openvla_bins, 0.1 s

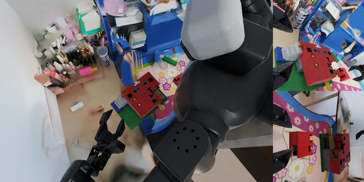R 339 -89 1045, -71 64 30, -57 -77 28, 53. L -95 117 864, 30 -69 66, 62 66 41, 73. Camera 1000, 0 -34 -94

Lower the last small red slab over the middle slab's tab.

121 134 130 128 128 128 148 128 128 128 128 128 128 200
